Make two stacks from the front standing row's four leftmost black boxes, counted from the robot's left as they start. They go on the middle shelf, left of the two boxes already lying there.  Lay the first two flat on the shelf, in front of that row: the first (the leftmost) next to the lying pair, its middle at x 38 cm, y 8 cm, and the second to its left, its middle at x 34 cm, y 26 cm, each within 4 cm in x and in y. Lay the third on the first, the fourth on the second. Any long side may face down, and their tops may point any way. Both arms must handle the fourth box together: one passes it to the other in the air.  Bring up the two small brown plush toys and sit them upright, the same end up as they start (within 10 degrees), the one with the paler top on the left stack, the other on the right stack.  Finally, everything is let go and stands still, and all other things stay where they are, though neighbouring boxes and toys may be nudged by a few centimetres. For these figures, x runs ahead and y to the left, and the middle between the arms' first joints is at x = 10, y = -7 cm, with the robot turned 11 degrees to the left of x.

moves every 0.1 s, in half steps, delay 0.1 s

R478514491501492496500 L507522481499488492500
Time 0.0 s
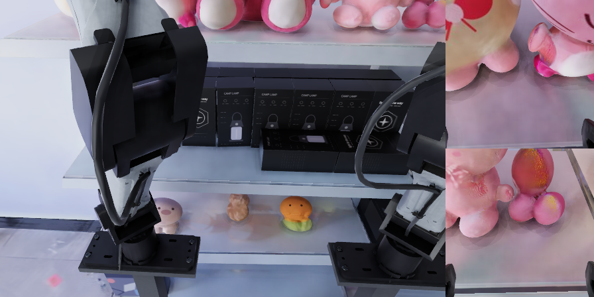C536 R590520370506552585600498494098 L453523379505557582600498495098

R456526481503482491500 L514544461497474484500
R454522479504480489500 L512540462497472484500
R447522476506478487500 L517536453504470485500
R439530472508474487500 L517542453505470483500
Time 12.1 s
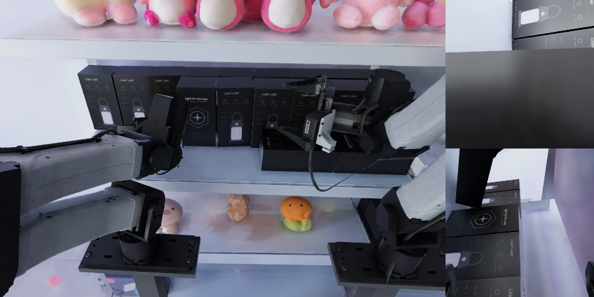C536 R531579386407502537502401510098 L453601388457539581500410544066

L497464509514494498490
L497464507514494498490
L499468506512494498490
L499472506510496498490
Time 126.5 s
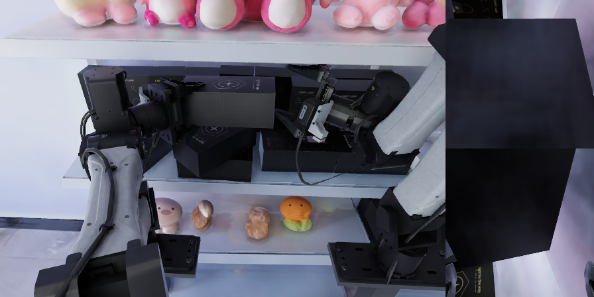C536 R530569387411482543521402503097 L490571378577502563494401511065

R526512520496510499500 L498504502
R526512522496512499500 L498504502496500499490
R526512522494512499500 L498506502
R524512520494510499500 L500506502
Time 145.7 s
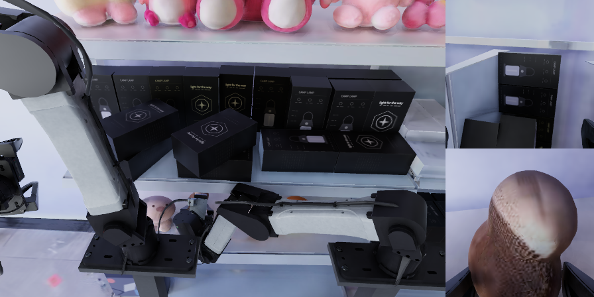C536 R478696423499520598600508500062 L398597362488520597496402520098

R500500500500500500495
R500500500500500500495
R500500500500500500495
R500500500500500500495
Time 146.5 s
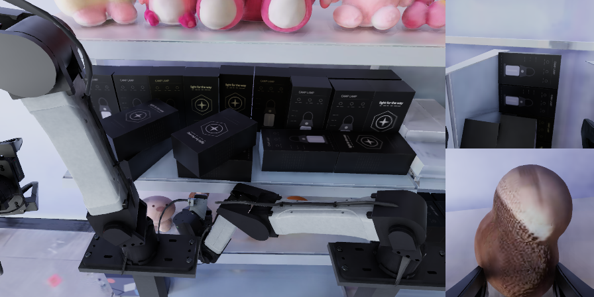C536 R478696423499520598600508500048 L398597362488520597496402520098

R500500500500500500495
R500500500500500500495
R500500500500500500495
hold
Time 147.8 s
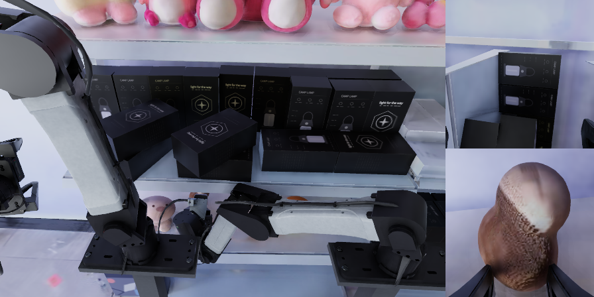C536 R478696423499520598600508500040 L398597362488520597496402520098

R486490466499494504500
R489486457499492504500
R471460460501490508500
R470452462499490508500
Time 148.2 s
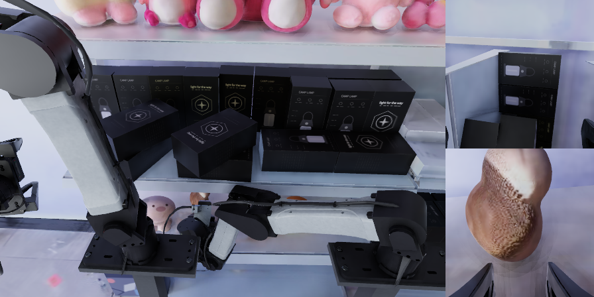C536 R482700416497522597600505502040 L398597362488520597496402520098

R470448466500492510500
R484446462502492502500
R499450454503494493500
R518452446503494483500
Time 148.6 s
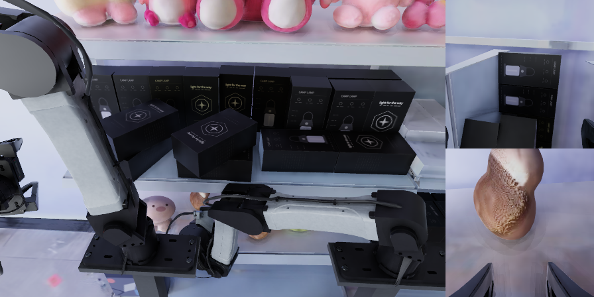C536 R484699409494524597600503505040 L398597362488520597496402520098

R529450445505496479500
R518448461505498483500
R520430462505498481540
R528412459507496479540
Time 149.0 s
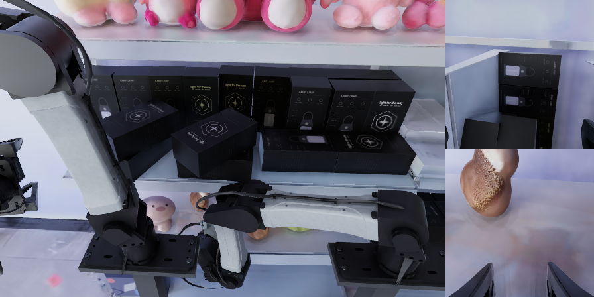C536 R494697399495525597599489507060 L398597362488520597496402520098

R537388455508496474537
R543382454507498470519
R545372450509498468509
R542366445511496468500
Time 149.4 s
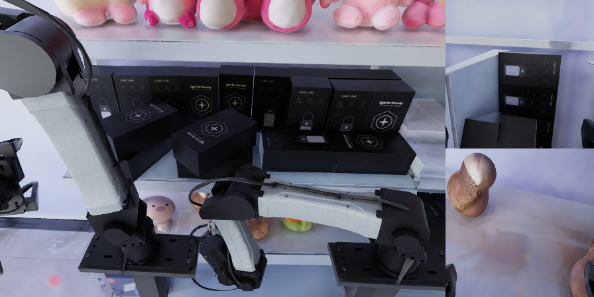C536 R505683391498525597596473509097 L398597362488520597496402520098

R535364431513492467500
R532368422515490465500
R529368418519488465500
R528368421521486466500
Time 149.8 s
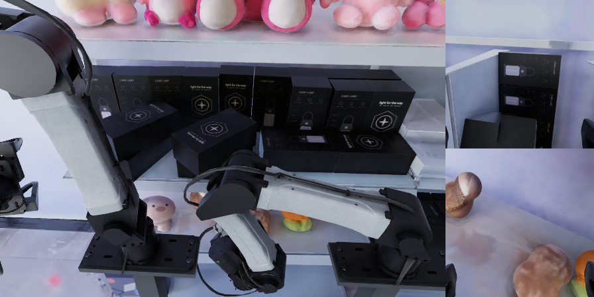C536 R512665378495520598587453514097 L398597362488520597496402520098

R523364427522486462500
R517362432522484458500
R508352448522488460500
R502348461522490458500
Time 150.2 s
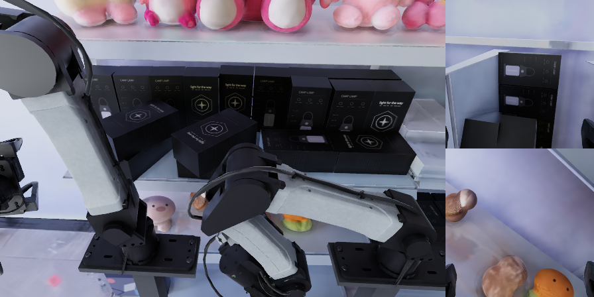C536 R514645366487512598574435518097 L398597362488520597496402520098

R494360475519490454500
R489376480516490449500
R479398481515484445500
R468412481511480445500
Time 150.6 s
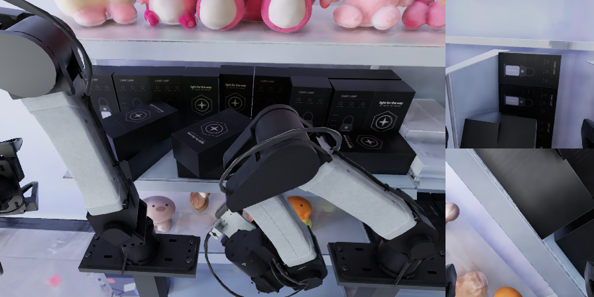C536 R512626363483507598558420516097 L398597362488520597496402520098

R468426481513478441500
R465428481513478443500
R462430480515476445500
R462432480517476444500
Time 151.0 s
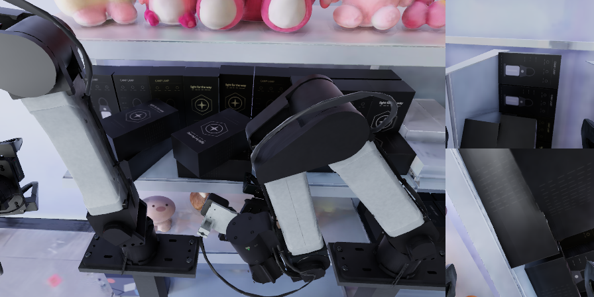C536 R507616361478506597534407513097 L398597362488520597496402520098

R448428478518472448500
R434426478519470452500
R441438487515476465500
R455456495510482476500
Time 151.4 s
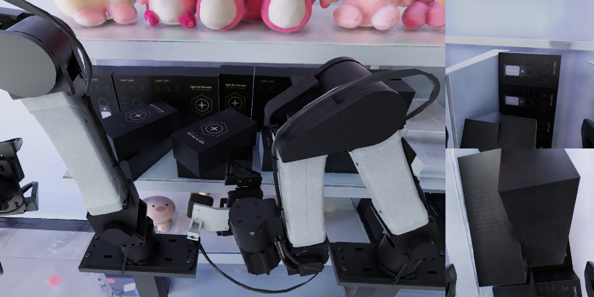C536 R499607359470504595511401507097 L398597362488520597496402520098

R474474504507488481500
R479476509506492487500
R482472513505494493500
R484472513503496495500
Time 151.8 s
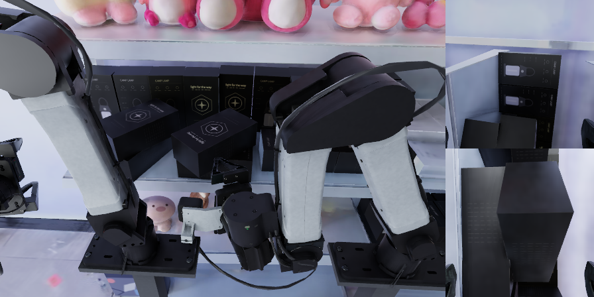C536 R497606360468504595499400504097 L398597362488520597496402520098

R487474508
R488474504501494504500
R490474502501494508500
R490474502501494508500
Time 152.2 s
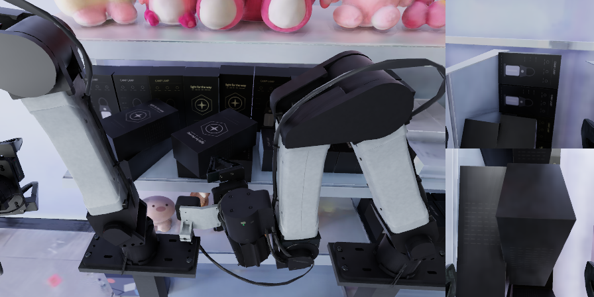C536 R496606361468504595496400503097 L398597362488520597496402520098

R492476501501496506500
R492480503501496504500
R494480501499496506500
R496486501499496506500
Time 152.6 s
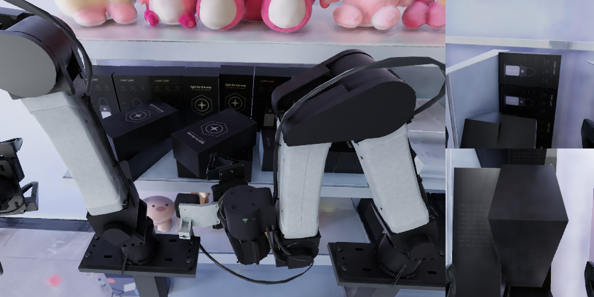C536 R495604361467503594497400503097 L398597362488520597496402520098

R498494500
hold
hold
hold
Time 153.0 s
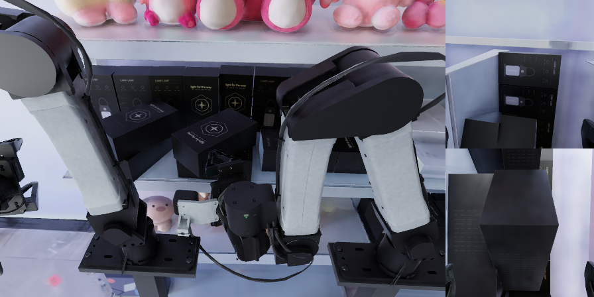C536 R495603361466503594498400503097 L398597362488520597496402520098

hold
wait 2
R504502499
R504502499
hold
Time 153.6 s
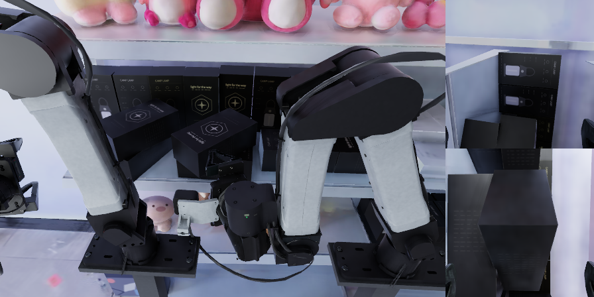C536 R495603361466503594498400503097 L398597362488520597496402520098

hold
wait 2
R489506518500498498500
R478512538501494494500
R471514555501494494500
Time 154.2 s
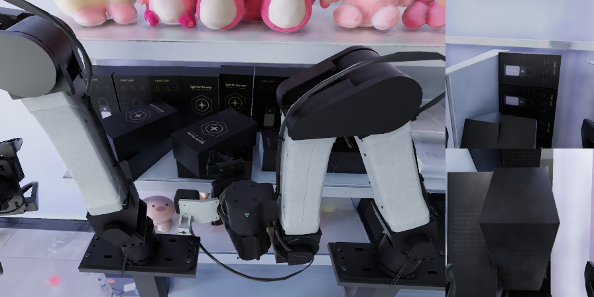C536 R495603364467503594499400503097 L398597362488520597496402520098

R463516557501494494500
R463522559500494490500
R467524560500496490500
R474524539500496488460
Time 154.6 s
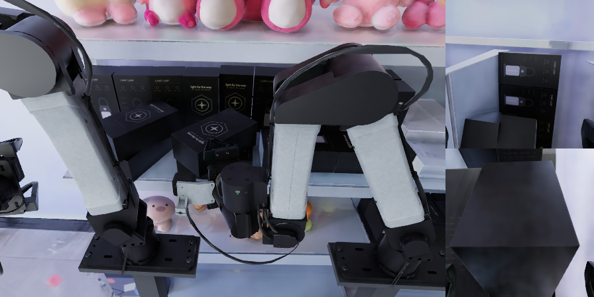C536 R493603375468503595501400503097 L398597362488520597496402520098

R478522514500496488460
R482518499500496490473
R484518499500496490485
R484518499500496490485
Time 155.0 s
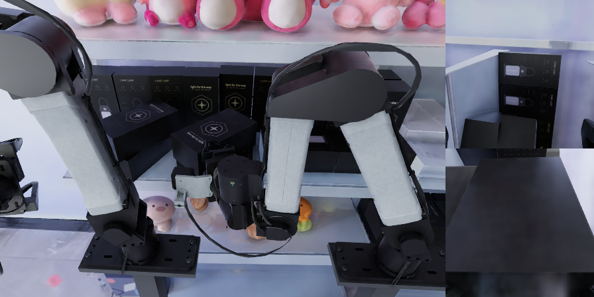C536 R492603377468503595500400504065 L398597362488520597496402520098

R484518499500496490485
R488520500500496490490
R492522499500496490490
R491490497501498496490
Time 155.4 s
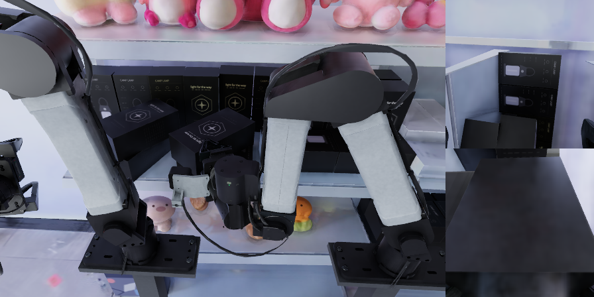C536 R491603378468503595500400503065 L398597362488520597496402520098

R489460494502498502490
R488448490
R492440487
R494442487503498506490
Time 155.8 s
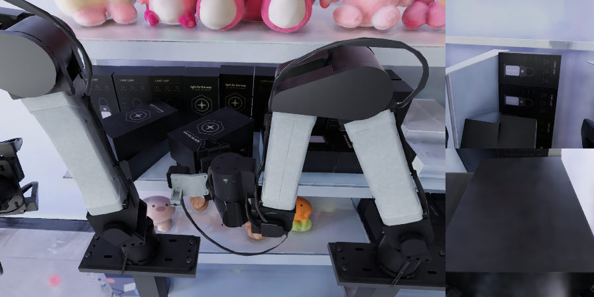C536 R490602378468505595495400504065 L398597362488520597496402520098

R498442486503498508490
R498446490504498512490
R501448492505500515490
R503450493505502515490
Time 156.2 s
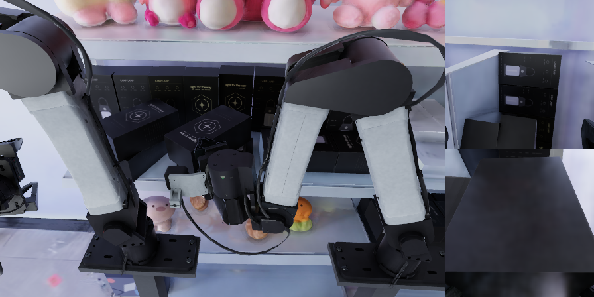C536 R489602377466507594492400505065 L398597362488520597496402520098

R505450493505502515490
R505450495505504515490
R505450495505504515490
R506456497502504514490
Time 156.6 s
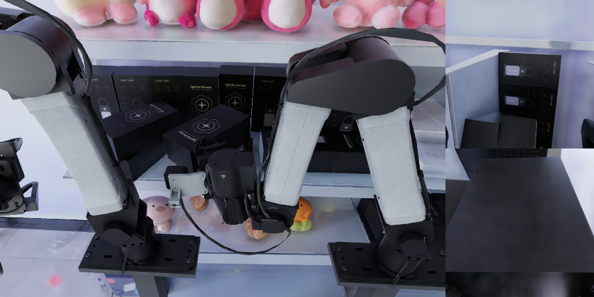C536 R488599376465506593494400504065 L398597362488520597496402520098

R508470499502504510490
R510488500501504504490
R508502501
R504504499
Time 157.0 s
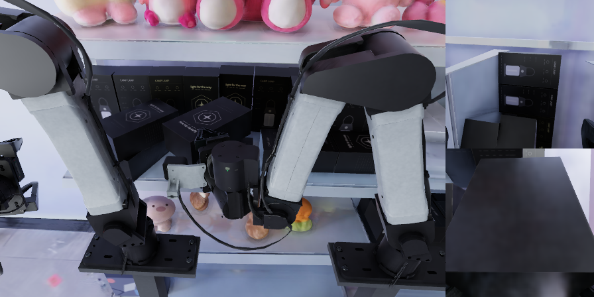C536 R489595376466503594498400503065 L398597362488520597496402520098

hold
hold
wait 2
R519502483494502503490
R541506463487502504490
